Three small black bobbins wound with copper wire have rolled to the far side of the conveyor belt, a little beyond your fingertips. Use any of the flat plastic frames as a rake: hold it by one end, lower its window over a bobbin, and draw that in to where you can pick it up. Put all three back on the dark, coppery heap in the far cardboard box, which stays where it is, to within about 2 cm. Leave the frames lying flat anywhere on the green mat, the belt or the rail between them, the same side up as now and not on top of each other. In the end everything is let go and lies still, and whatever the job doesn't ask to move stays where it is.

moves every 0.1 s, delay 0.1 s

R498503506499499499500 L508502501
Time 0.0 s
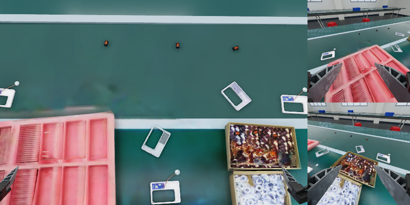C571 R596696276471557577594500535082e593629160 L396696277533558575592499460082e389613168

R495507513497498499500 L516505503
R489514529495496498500 L538510506498502500500
R484519542493495497500 L554514509497502501500
R478523553491492496500 L568515510497503500500
R476525559490491494500 L573517511497503499500
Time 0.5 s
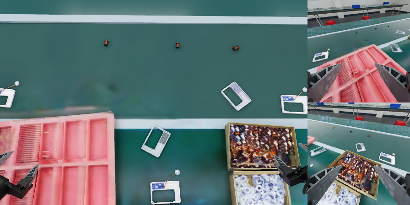C571 R592704288471565570592501538082e602630174 L412701280531561573592501461082e386614172

R476525561490490493500 L575517511497504499500
R475525561491490493500 L576517511497505500500
R478527559491491493500 L576517511497504500500
R479529555492491492500 L578517509497505500500
R481532546494492493500 L579517508497506500500
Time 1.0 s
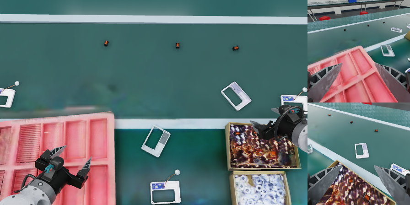C571 R584717318469578554587502548082e613622219 L446711285530565570592501460082e377623202

R482536537495494495500 L579518508497507500500
R488530523496496497500 L576521507497507501500
R490522513498497498500 L574521508497505501500
R496511505 L565524507498504500500
R498504501 L556527506499503499500
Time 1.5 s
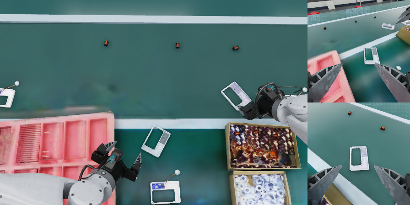C571 R578730333470583547584500554082e604621247 L481721290532569565589501455082e392635257

L535524503
L522518502
L509510501
L503503500
hold
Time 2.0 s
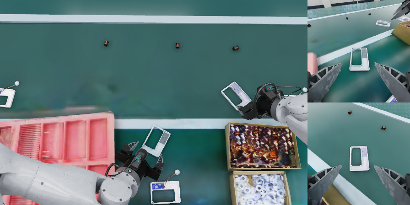C571 R578730333470583547584500554082e603622249 L495729291534569564589500454082e407646266

hold
R500508503 L502506501
R501515506501499501500 L503513503
R501520503 L504520503
R501522500 L504524503
R500520498 L502521501
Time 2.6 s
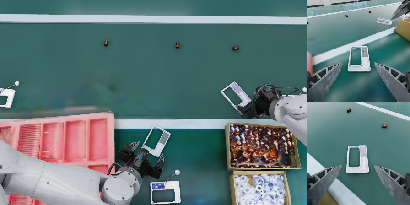C571 R579735335469582548584500555082e601625252 L496735292533569564589500454082e409648266

R499518498 L501516499
R500511499499500500460 L500509499500500501460
R499504499499500500460 L500504499500500501460
R500501500500500500460 L500501499500500500460
R500500500500500500460 L500501499500501500460
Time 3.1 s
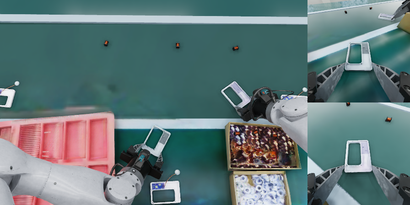C571 R579741335469582547583500555067e599629254 L496740292533569564589500454067e411652266

R500500500500500500460 L500501499500501500460
R500500500500500500460 L499501500500500500460
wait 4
R500493503 L498494502
R500486507 L496488505
R499478519501505500490 L493478516
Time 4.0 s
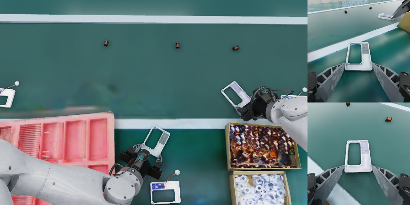C571 R579740335469583547583500555067e599628254 L496740292533570564589500454067e410650266

R499474528501509500490 L490471526500498499490
R497482535501514500490 L483477540501495499490
R496491539501519500490 L480487547502494499490
R494500538500520500490 L473496556502493500490
R494505538500521500490 L471499560501492500490
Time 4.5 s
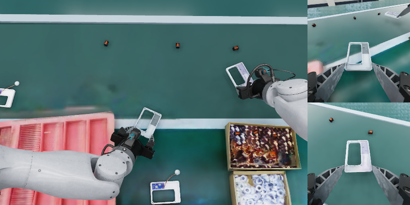C571 R580732353484582554596500527067e594628259 L487733311529570565592499460067e404643265

R494506539500522500490 L469498563502491500490
R493506538500522500490 L470498562502491500490
R493505536500520500490 L470499561501491500490
R492505533500518500490 L472498561502491500490
R494504523500513499490 L472498561502491500490
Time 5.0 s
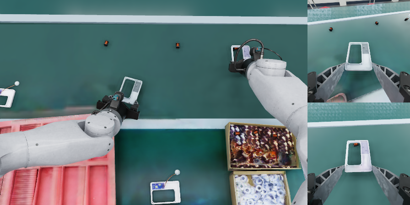C571 R580733371505582556600501491067e581636268 L473734339519570569597500474067e405641267

R493504514500507499490 L473499560501491500490
R497503506500503500490 L472499560501491500490
R499501502 L473499560501491500490
L475499554501492500490
L479499548501493500490
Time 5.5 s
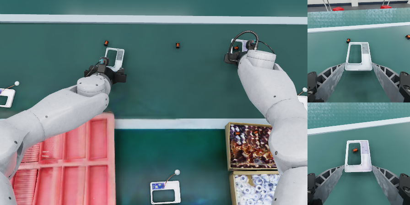C571 R579734376511582556598500481067e571642272 L459735370507570571599500489067e416644272

L486499533501494500490
L493499521501496500490
L500500509
L502499503
L504499500
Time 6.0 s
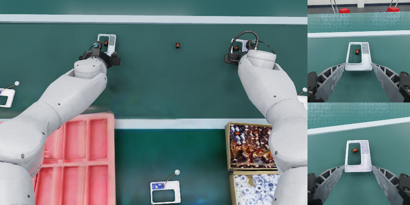C571 R579734376511582556598500481067e571642272 L453735383502569572600501497067e427647275

L504499500
L504499500
L503499500
hold
hold
hold
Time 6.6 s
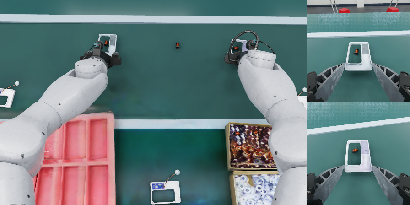C571 R579734376511582556598500481067e570643272 L453735383502569572600500497067e427648275

hold
R500507500 L501506500
R499513500 L501512500
R499517497 L502516496
R499516495 L502516495
R500509480 L512510486500502500490
R500503467 L521504477500503500490
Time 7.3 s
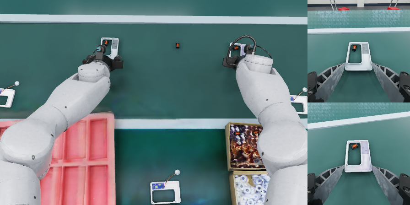C571 R578741374511582556598500481067e569646271 L456740381503569572600500496067e429650274

R504497454500502501490 L531501467499507500490
R506498446 L536500463500509500490
R504498445500502500490 L538501461500509500490
R505498447 L538501460499510500490
R502498461 L538500461499510500490
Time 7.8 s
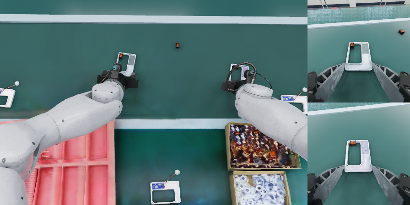C571 R577741350513582556598500478067e591636261 L472741363512569571599500484067e421649272

R504498474499502501490 L536500461500509500490
R503498489 L538501460500509500490
R502498497 L538502460500509500490
R501498500 L537502461499509500490
R501498501 L536503461499509500490
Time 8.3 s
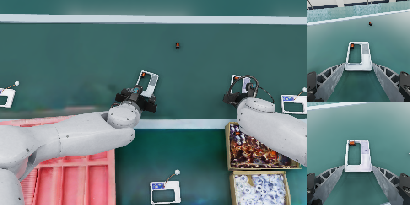C571 R577741341513583555597500477067e597634255 L491740343523569569595501468067e419648272

R502498501 L527502472500507500490
R502498501 L518503480499505499490
L507501491
L501501496
L499501499
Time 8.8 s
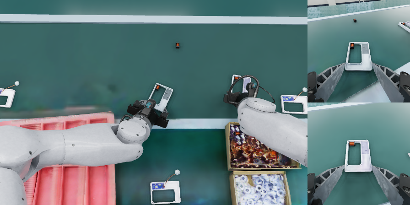C571 R577741341513583555597500477067e597634255 L501740332529569566592499460067e420649272

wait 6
R499492502 L499494502
R498484504 L499487504
R491481510501499500490 L495481508
R486482513501498500490 L492479510501499500490
R469490522500494500490 L477487513501496500490
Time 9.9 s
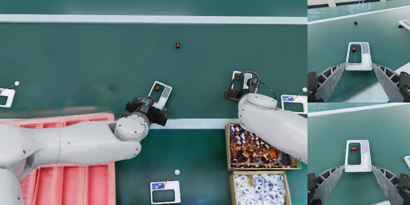C571 R576735343513582555597500477067e596632256 L499736334529570566592500460067e417647272

R455496530500492501490 L465495514500495500490
R442499537500490501490 L455501515500495500490
R437501539500489500490 L454501516501494500490
R434502541500488500490 L465508513500495501490
R434504541500487501490 L480515508
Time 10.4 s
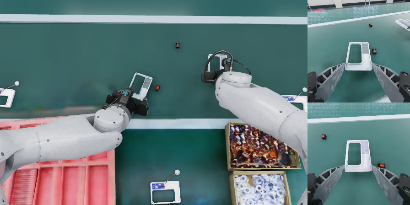C571 R554733361505582557600500492067e582635268 L481735341524569568595500467067e409644268

R439504538500488500490 L492517502
R443505535500490500490 L497517500
R457504524500493500490 L501509499500500500516
R470504514500495500490 L501503499500499500516
R486504505 L501500500500500500513
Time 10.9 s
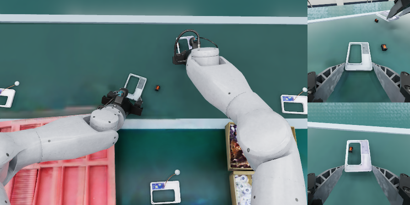C571 R530734379494582557600500510067e555642277 L477741342523569568595500469074e410646268

R494503500
R499502498
R499502499
R499502499
R499502498
